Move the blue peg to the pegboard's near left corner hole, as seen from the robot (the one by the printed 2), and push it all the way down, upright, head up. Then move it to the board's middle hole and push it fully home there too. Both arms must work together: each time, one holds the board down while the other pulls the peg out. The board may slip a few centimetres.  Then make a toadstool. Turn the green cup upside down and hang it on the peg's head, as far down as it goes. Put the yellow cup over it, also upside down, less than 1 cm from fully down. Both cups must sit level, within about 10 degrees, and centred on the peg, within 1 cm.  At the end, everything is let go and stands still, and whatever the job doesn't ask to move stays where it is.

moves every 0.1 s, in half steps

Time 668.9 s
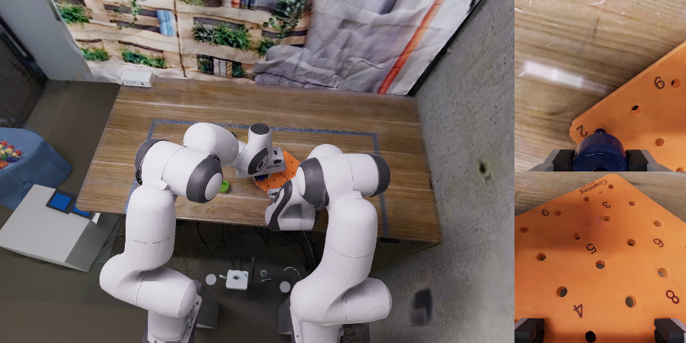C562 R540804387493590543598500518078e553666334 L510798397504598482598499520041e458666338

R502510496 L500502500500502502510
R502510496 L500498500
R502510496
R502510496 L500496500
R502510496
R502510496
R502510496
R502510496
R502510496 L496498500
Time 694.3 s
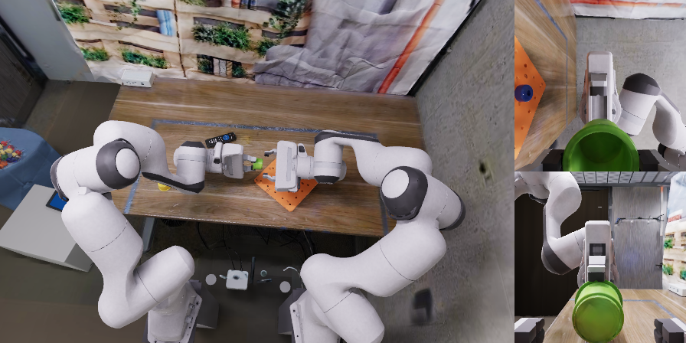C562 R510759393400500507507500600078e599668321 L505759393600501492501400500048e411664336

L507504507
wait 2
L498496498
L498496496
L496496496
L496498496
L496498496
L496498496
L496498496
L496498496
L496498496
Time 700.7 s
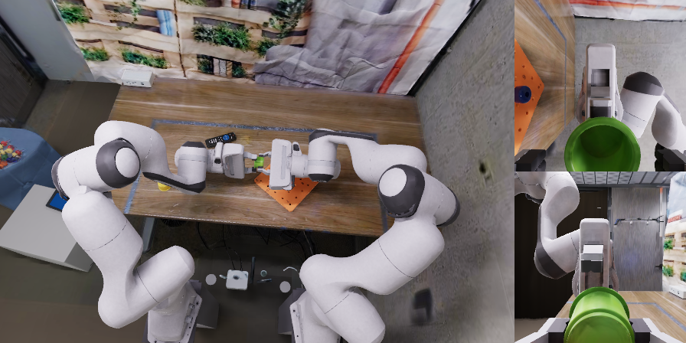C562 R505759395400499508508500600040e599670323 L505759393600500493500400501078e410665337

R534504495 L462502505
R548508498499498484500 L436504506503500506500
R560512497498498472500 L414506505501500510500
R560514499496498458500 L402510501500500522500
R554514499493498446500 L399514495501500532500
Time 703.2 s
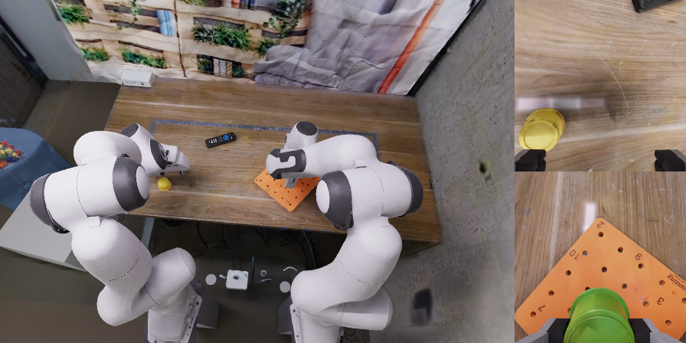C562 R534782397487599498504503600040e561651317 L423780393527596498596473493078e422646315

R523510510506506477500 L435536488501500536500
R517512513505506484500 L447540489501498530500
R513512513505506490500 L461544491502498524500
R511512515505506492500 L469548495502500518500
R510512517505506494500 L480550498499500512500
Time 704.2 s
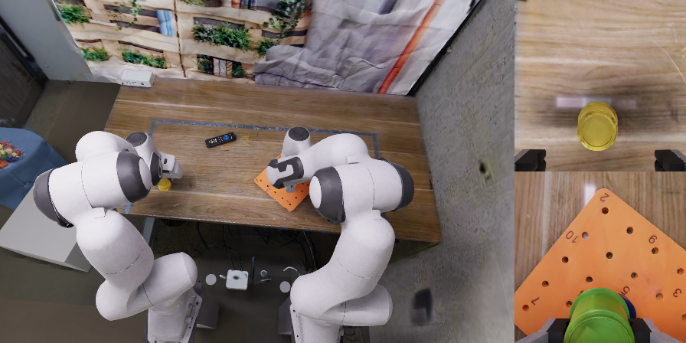C562 R537789396499600497505503600040e559654321 L409788391502600501600499493078e421649319

R504492524508506497500 L496538502
R506490524508504497500 L496540502
R506490522508504497500 L496544502
R506490522506506497500 L498540504
R506490518504504498500 L498534504
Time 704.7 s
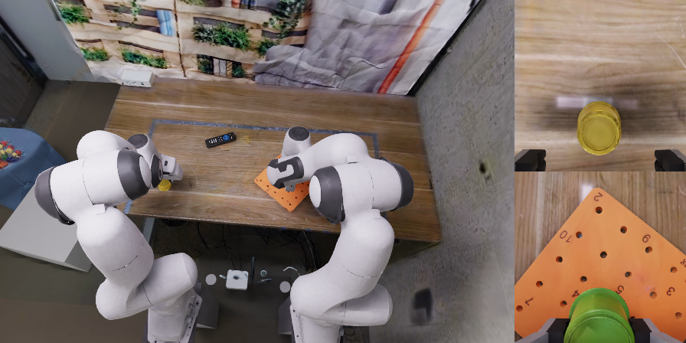C562 R537789398499600499506501600040e559654321 L409790391501600501600499493078e421650321

R503494512 L499530506
R501496506 L497526506
L497524506
L497524506
L499522506
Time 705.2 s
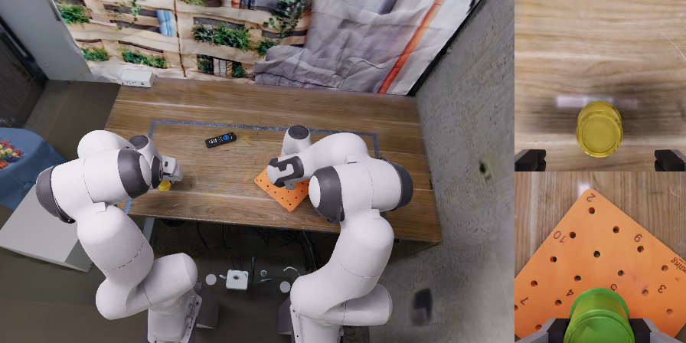C562 R537788399499600500507500600040e558654321 L409792391501600500600499493078e420651322

L499518508
L499512506
L498504504
hold
L500494498
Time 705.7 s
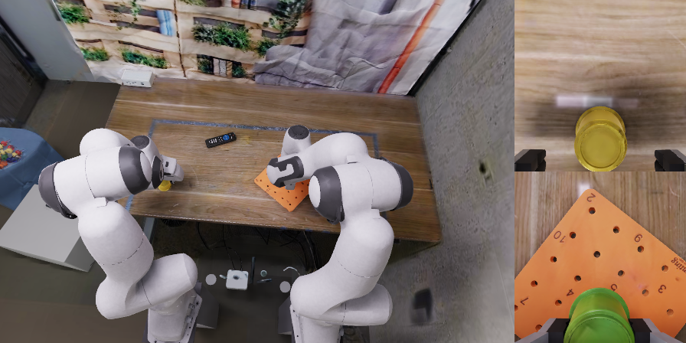C562 R537788399500600500507500600040e558654321 L409795392501600500600499493078e419653325

L500492498
L502494496
L502494496
L502494496
L502494496
L502494496
L502494496
L502494496
L502494496
L502494496
L501496494
L501498494
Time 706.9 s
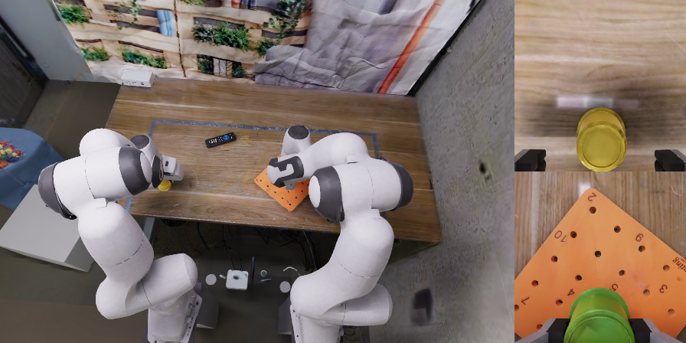C562 R538788399500600500507500600040e558654321 L409794392501600500600499493078e420652325

L501500494
L502500496
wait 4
R502500502 L500508502
R502502504 L500518502
R503504508 L500524502
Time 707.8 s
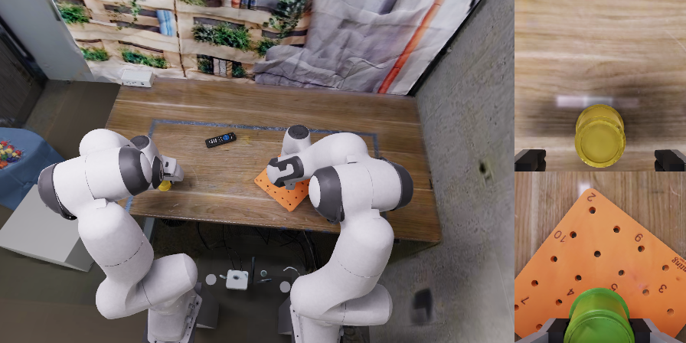C562 R538788399500600500507500600040e558654321 L409794391501600500600499493078e420652325

R503506508 L498532502
R503510508 L498536504
R503514506 L497540506
R502518504 L497542508
R502520504 L495544508
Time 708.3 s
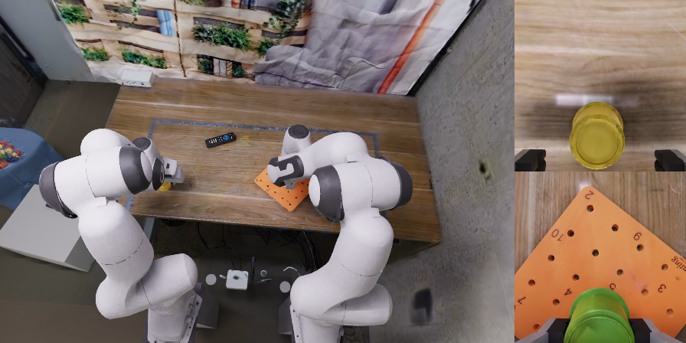C562 R538789399500600499506501600040e559655322 L409796390501600499600499493078e419653326

R500520504 L495544510
R501518506 L495544512
R499516506 L493538513
R499516506 L493532515
R497514506 L493526517
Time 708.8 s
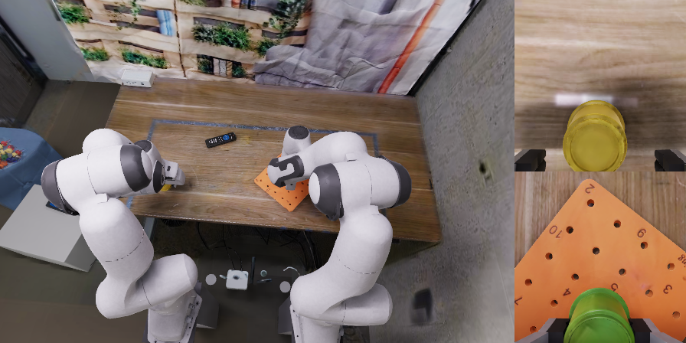C562 R538791399500600498506502600040e559656324 L410799389501600499600499493078e419655328

R496512504 L493524517
R496510504 L493522517
R496510504 L493522517
R496510504 L495518514
R496510504 L497512510
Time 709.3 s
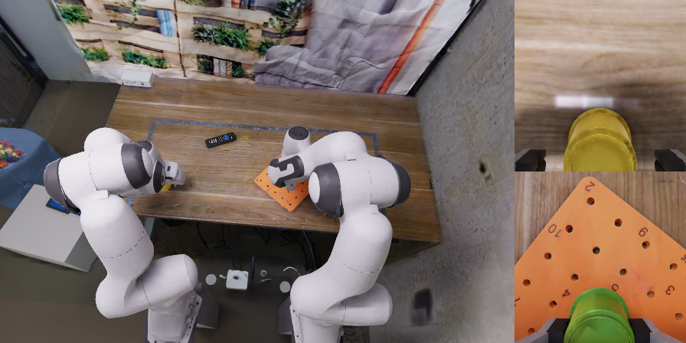C562 R538792399500600498506502600040e559657324 L409802391501600500600499493078e418656330

R496512504 L498504504
R496512504
R496516504 L500494498
R496518504 L500492498
R496522504 L500492496
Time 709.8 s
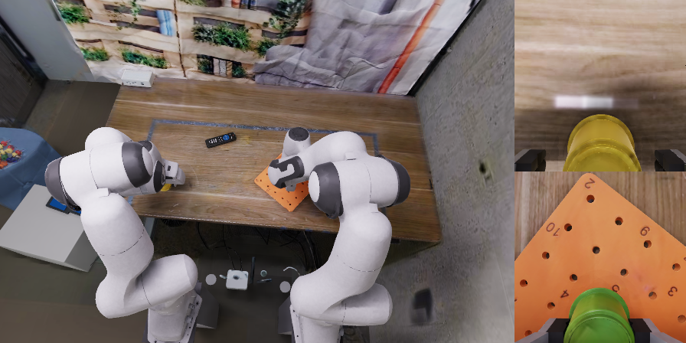C562 R539793399500600498506502600040e559657325 L409803392501600500600499493078e418658332

R496524504 L500492496
R494524505 L500492496
R494522505 L500492496
R494520505 L500492496
R494518505 L500492496
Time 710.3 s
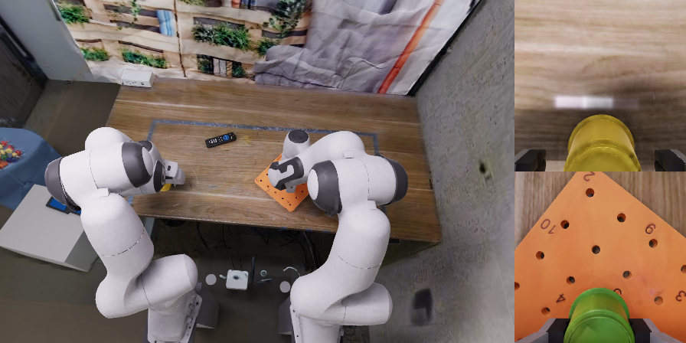C562 R539796399500600498505502600040e559659327 L409803392501600500600499493078e418658331

R494518505 L502494496
R495516506 L501496494
R495514506 L501498494
R495510506504504500500 L501500492
R496510504 L501500494
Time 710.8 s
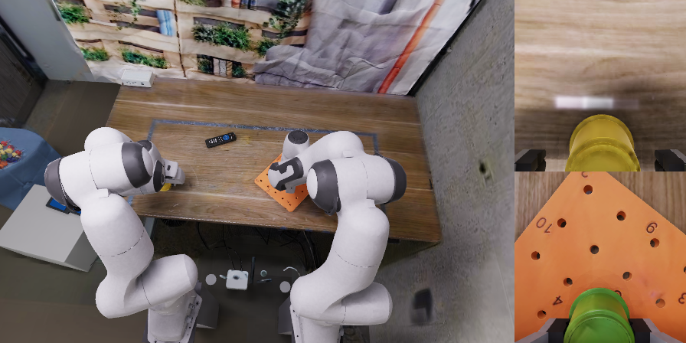C562 R539798399500600498506502600040e559660328 L409802392501600500600499493078e418657331

R496508504 L501500494
R494508505
R496508502
R496508500
R498508498
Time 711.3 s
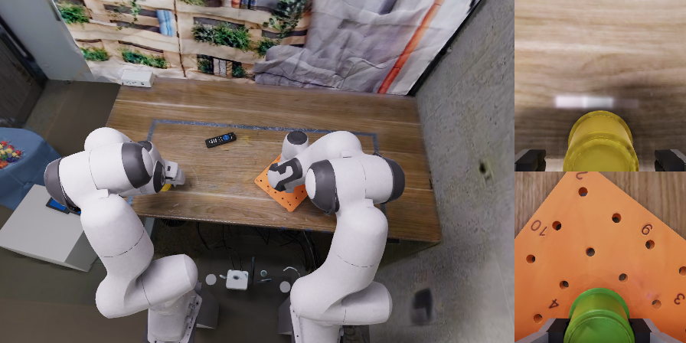C562 R538798400500600500507500600040e558660328 L409802391501600500600499493078e418657331

R500508498
R500508498
R500508498
R500508498500500500539 L500500502500500502494
R500508498500500500539 L500500502500500502494
R500506498500500500528 L500500502500500502487
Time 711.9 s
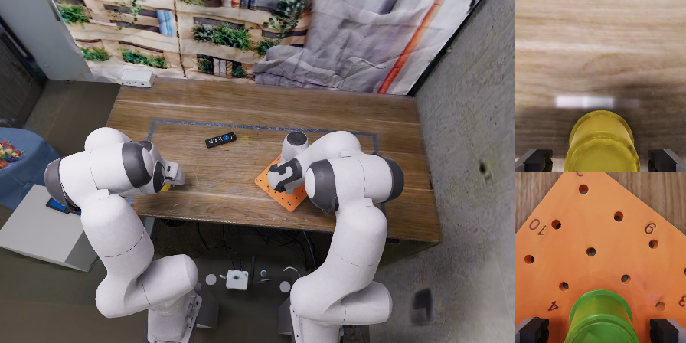C562 R538799399500600499507501600076e558660328 L409802391500600500600500493066e418657331

R500500500500500500506 L502500502500500500487
R500492504 L500500502500498500487
R500488504 L500500502500498500487
R500490502 L500500502500500500487
R502492498 L500500502500500500487
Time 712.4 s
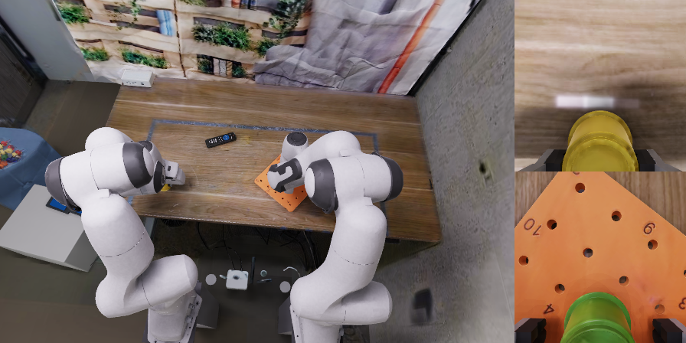C562 R538800400500600500507500600076e558661329 L409802391500600500600500493045e419657331

R502492496 L500500502500500500494
R502494496 L500500502500500500494
R502472496 L500482502500500500494
R502452496 L500462502500500500504
R505428494 L502436500
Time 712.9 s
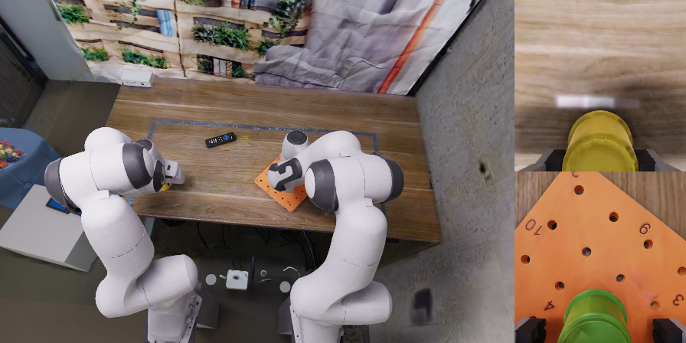C562 R538797401501600500507500600076e558660328 L408800392500600500600500493045e419655329

R507410489 L506416499
R526410478 L524408496
R543418464 L540410493
R564438452 L563430488
R576454445499498506500 L581450489
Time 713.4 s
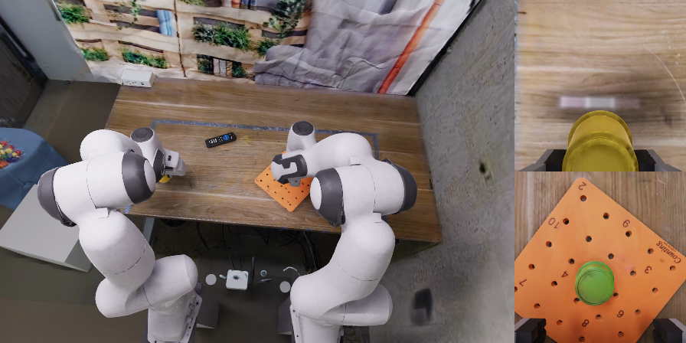C562 R544783400502600501508499600076e559652318 L413785394498600500600502492045e424648319

R579464443499498506500 L593474490
R579468443499498506500 L602490493
R575468443499498506500 L602500495
R574466445 L600502497
R572466446 L596502500
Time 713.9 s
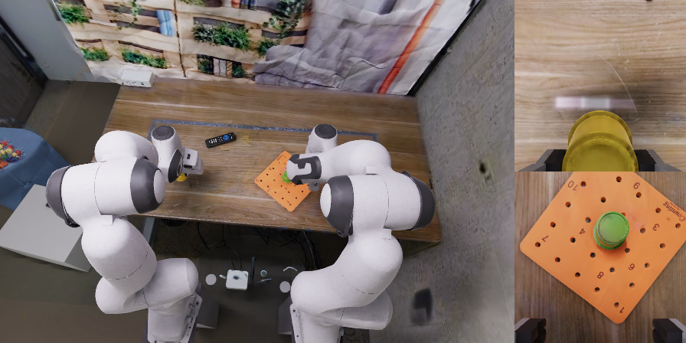C562 R560778394502600501508499600076e563647310 L431782393498600500600502492045e430646316

R572464446 L596502500
R574464445 L594502500
R574464445 L595502502
R574466447 L595502504
R574466447 L595502508
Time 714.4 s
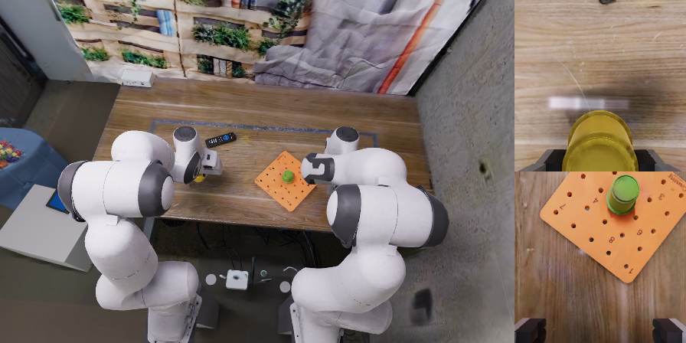C562 R575773387501600500508500600076e565644302 L449782393499600501600501493045e435646316

R564470452 L595502512
R556472455 L596502516
R545476460 L596506518
R537480463 L596508520
R531484465 L598514520
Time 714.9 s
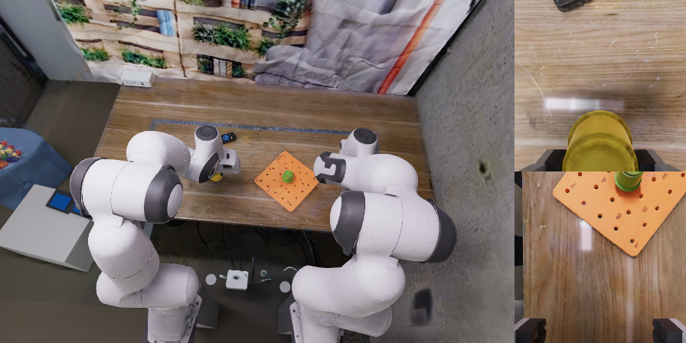C562 R586769383502600500508500600076e565642296 L466779393499600501600501493045e440646316

R527486468 L600518521
R525488470 L600522521
R523488470 L602522521
R523486470 L602522521
R523486470 L602522521
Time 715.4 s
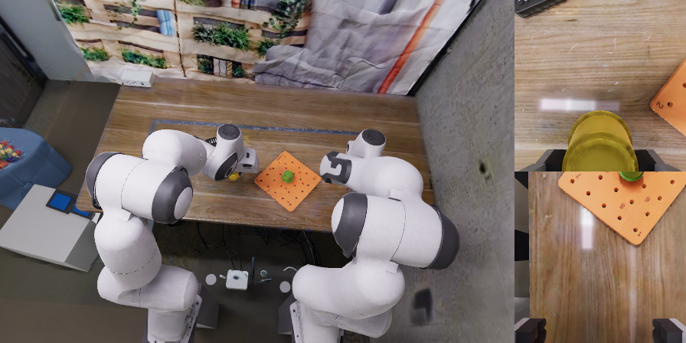C562 R591767381502600500508500600076e565641294 L484779394499600502600501493045e445648319

R516488473 L602522521
R508492477 L602522523
R500496480 L604522523
R496496480 L604522523
R496498482 L606522521
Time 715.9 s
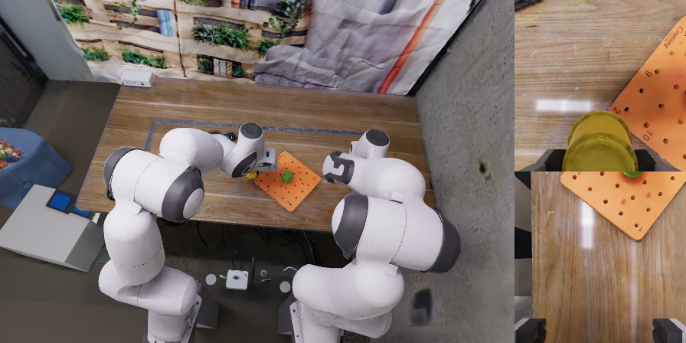C562 R593766380502600500508500600076e565641293 L501779395499600502600501493045e451651322

R496498482 L606524521
R499496484 L606524521
R499496488 L606524521
R497496494 L604524521
R496498498 L602524519
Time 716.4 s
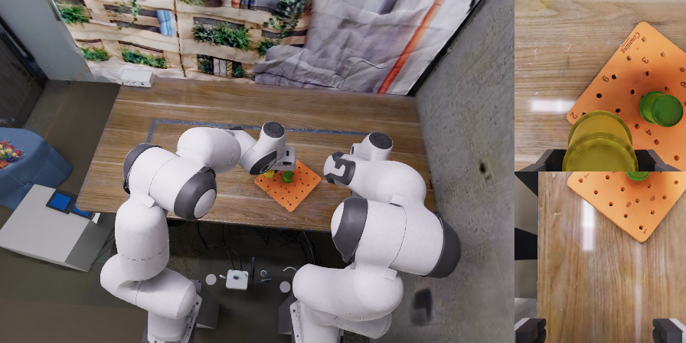C562 R593765377500600500507500600076e565640291 L519778396499600502600501493045e457655326

R496500502 L592526520
R498502502 L582526519
L570528518
L560530517
L550530516
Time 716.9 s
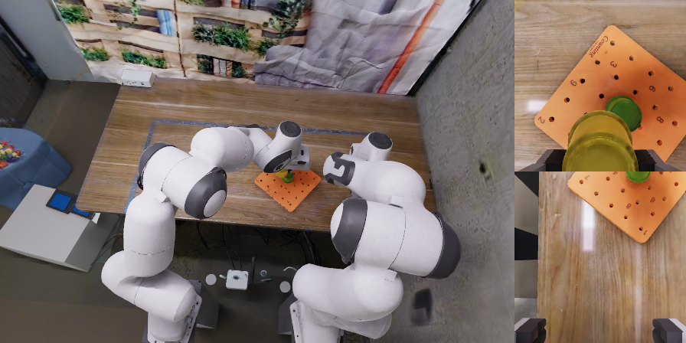C562 R593765377500600500507500600076e564640291 L531779397499600501600501493045e462660328

L544532516
L537532515
R500502502 L533532513
L531534513
R500502502 L529536512
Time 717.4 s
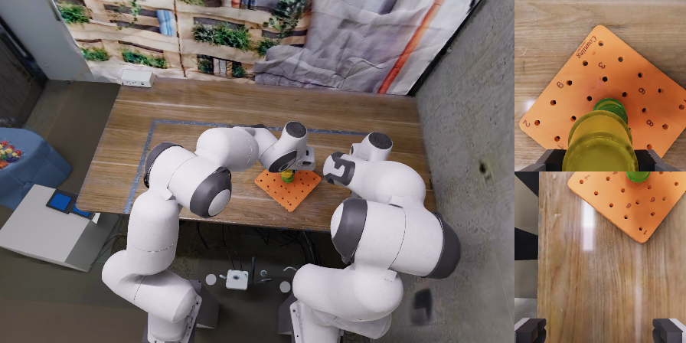C562 R593765377500600500507500600076e564640291 L536781397500600501600500493045e465662330

R500502504 L525538512
R500502504 L521540512
R500502504 L517536513
L513530513
L513526511
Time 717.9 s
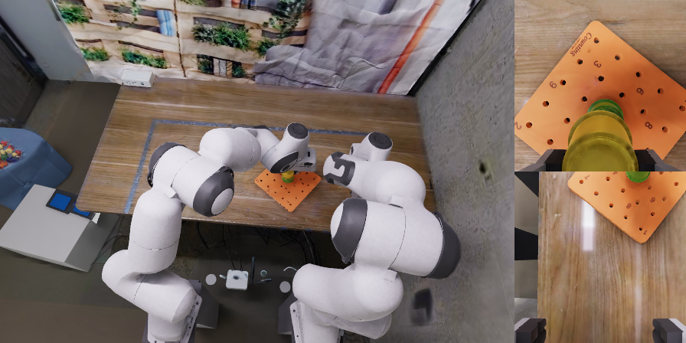C562 R593765377500600500507500600076e564640291 L537783397499600501600501493045e466664332

L513522511
L513522511
L513522511
L511520509
L509516507
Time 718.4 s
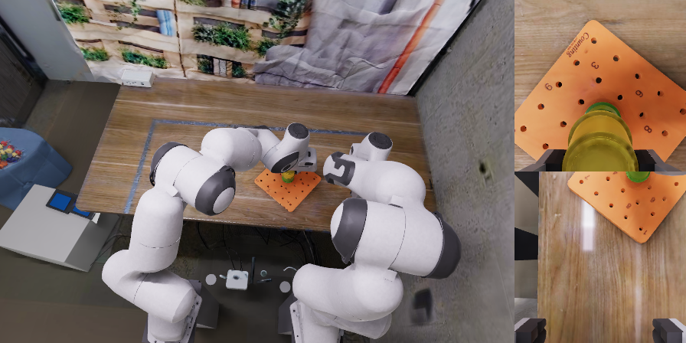C562 R593765377500600500507500600076e564640291 L538785398500600500600500493045e467666333

L505510506
hold
L500496500
L498494498
L498494496
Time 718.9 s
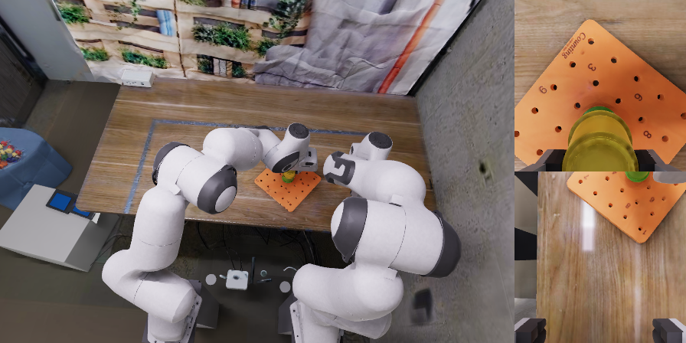C562 R593766378499600500507500600076e565640291 L539787399500600500600500494045e467668334

L498494496
L498494496
L498494496
L496494496
L496494496
L496494496
L496496496
L496496496
L495498494
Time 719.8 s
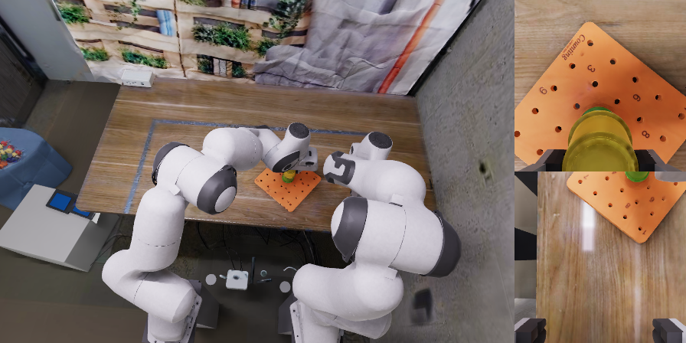C562 R593766378499600500507500600076e565640291 L539786399500600500600500494045e467667334

L495500494
L495502494
L496500496
hold
hold
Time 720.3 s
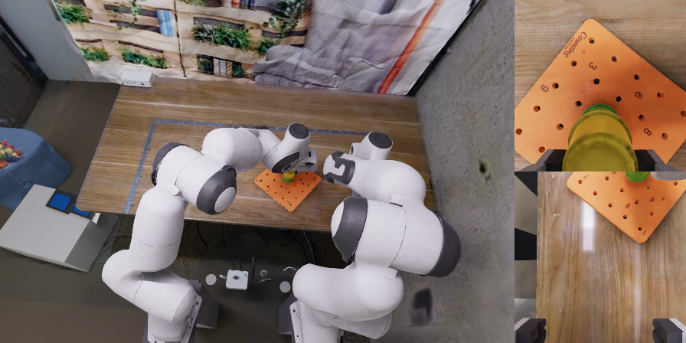C562 R593766378499600500507500600076e565640291 L538786398500600500600500493045e467667334

L500502502
L502506502
L502510502
L502514502
L502518504
L504520504
L505522506
L507526507
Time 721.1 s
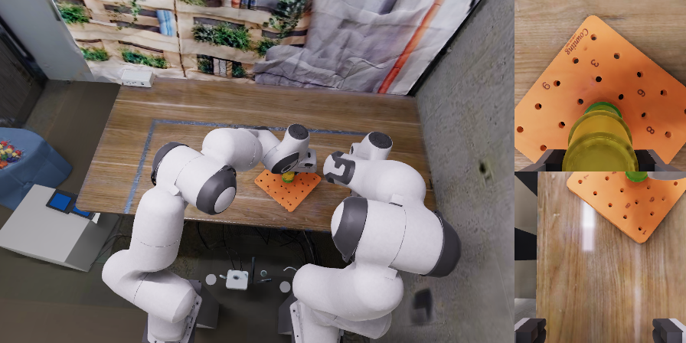C562 R593766378499600500507500600076e565640291 L538787398499600499600501493045e467667333

L509526507
L509526509
L511526509
L511524509
L511524509
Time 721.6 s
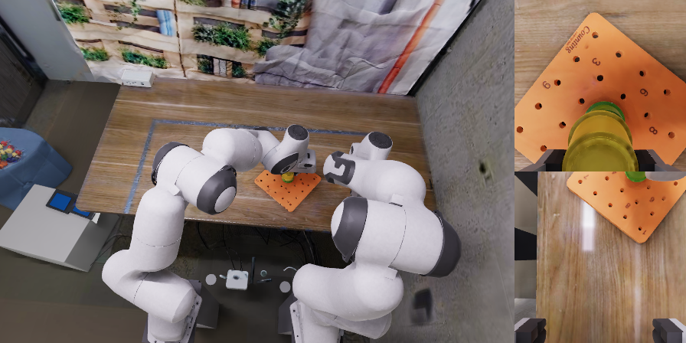C562 R593766378499600500507500600076e565640291 L537787398499600499600501493045e467667334

L511524509
L511524509
L511522507
L509516507
L505514506
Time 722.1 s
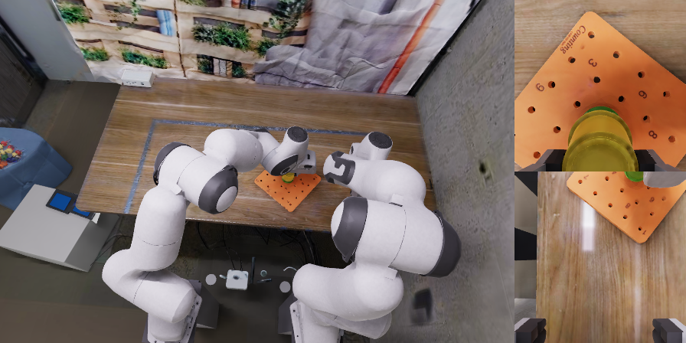C562 R593766378499600500507500600076e565640291 L538790398500600500600500493045e468668334

L505512506
L502510504
L502506502
L504496504
L505490506
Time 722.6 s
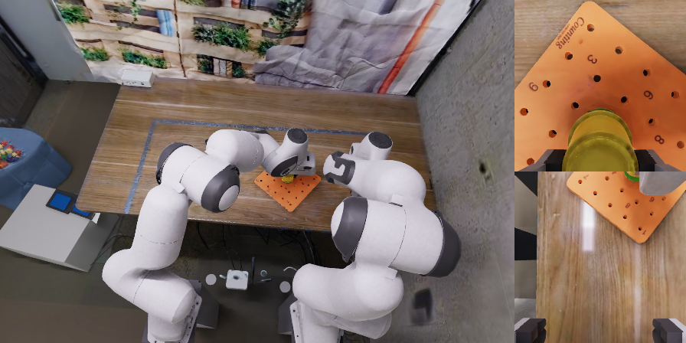C562 R593766378499600500507500600076e565640291 L538793398500600499600500493045e469670336

L505488506
L502492504
L500498500
L498504498
L498510498
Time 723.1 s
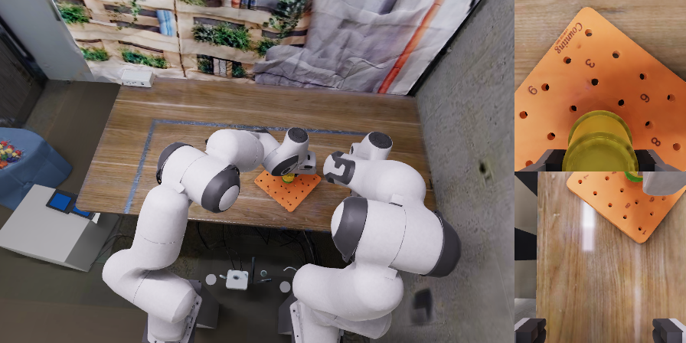C562 R593766378499600500507500600076e565640291 L539792399500600500600500493045e469670336

L498514498
L500518498
L500518498
L500516498
L500512500
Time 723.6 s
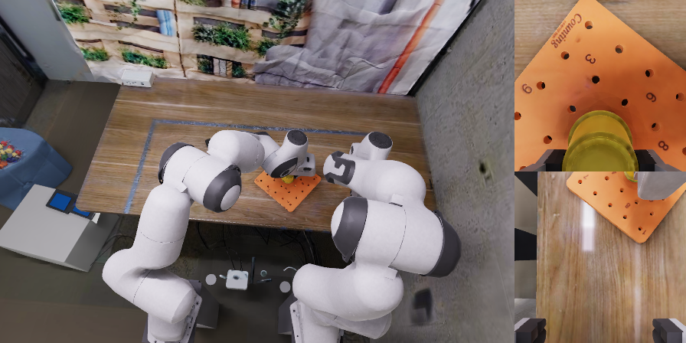C562 R593766378499600500507500600076e565640291 L538796398500600500600500493045e470672337

L500510500
L502510502
L502510502
L502508502
L500508500
L500508500
L500508500
L500508500
L500508500
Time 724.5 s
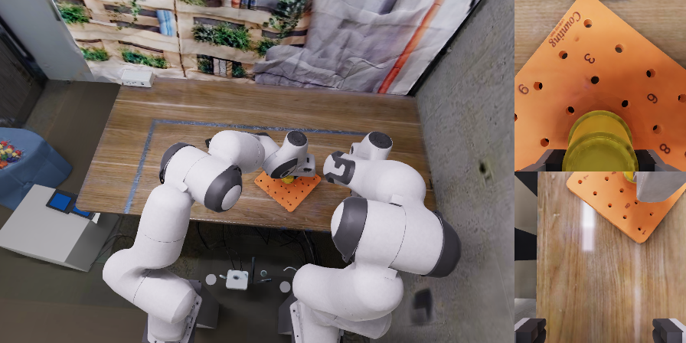C562 R593765378499600500507500600076e565640291 L539796398500600500600500493045e470673337

L500508500
L500508500
L500506500
L500504500500500500534
L498502500500500500534
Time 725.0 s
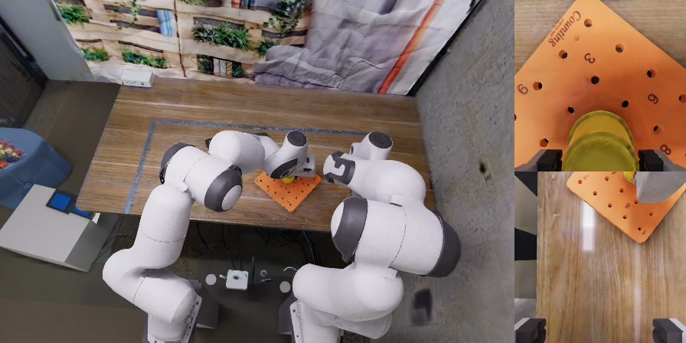C562 R593765378499600500507500600076e565640291 L538797398500600500600500493065e470673337

L500502500500500500524
L500494500
L502470502
L502448502
L500424500
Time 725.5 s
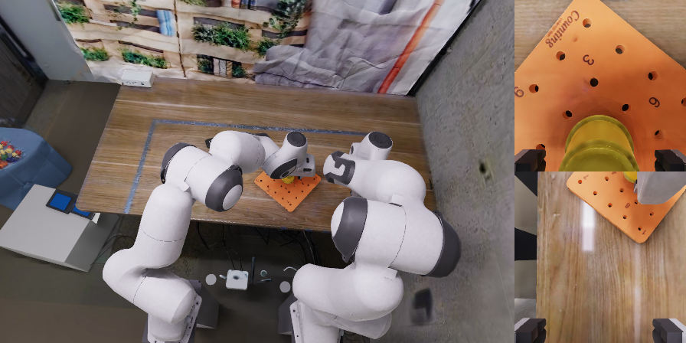C562 R593765378499600500507500600076e565640291 L539797399501600501600499493078e470673337

L495404494
L487396489
L481396486
L472404482494500501500
L466412477492500501500
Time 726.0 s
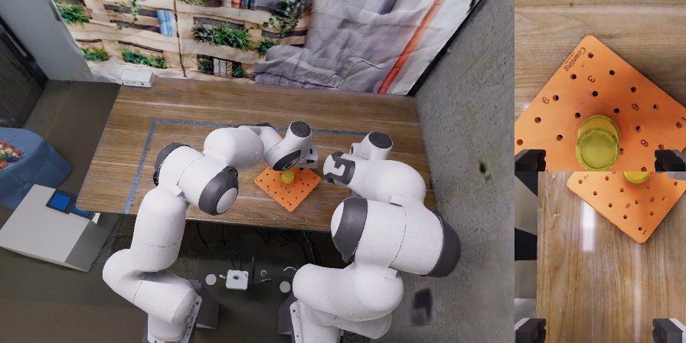C562 R593766378499600500507500600076e565640291 L539783402499600504600501494078e468667333

L460418473492500499500
L455420472492502499500
L461438469492502497500
L469454467490504497500
L477470466490504499500
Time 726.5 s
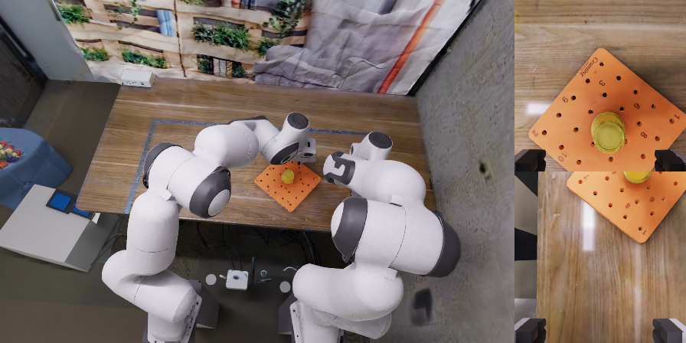C562 R593766378499600500507500600076e565640291 L536774403499600504600501495078e464662330

L481480466490504499500
L483482469492504499500
L483482469492504497500
L484482475494502499500
L484482483
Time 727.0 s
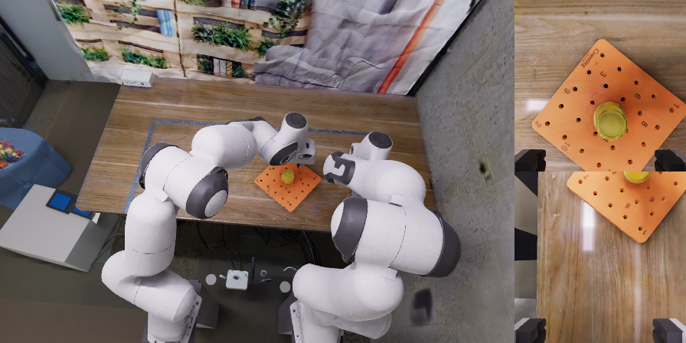C562 R593765378499600500507500600076e565640291 L534773400500600500600500494078e463660328

L491488491
L498496496
hold
L504506502
L504506504
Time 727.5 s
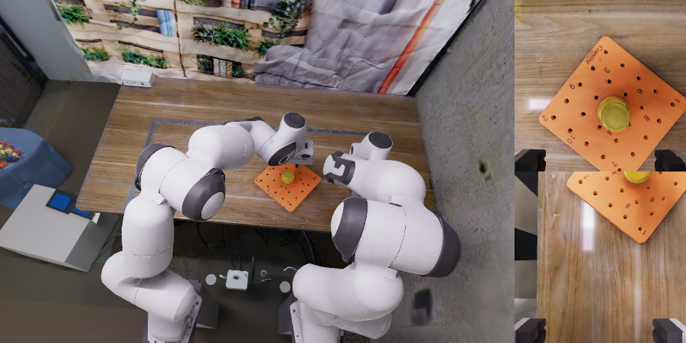C562 R593765378499600500507500600076e565640291 L533771398499600500600501493078e462658327

L505506506
L505506506
L505506506
L505506506
L505506506
L505504506
L505504506
L505502506
L505502506
L505500506
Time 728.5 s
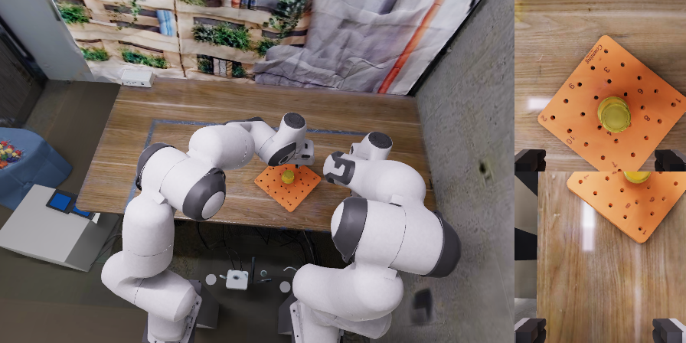C562 R593765378499600500507500600076e565640291 L533772398499600499600501493078e462658327

L505500506
L502500504
hold
hold
hold
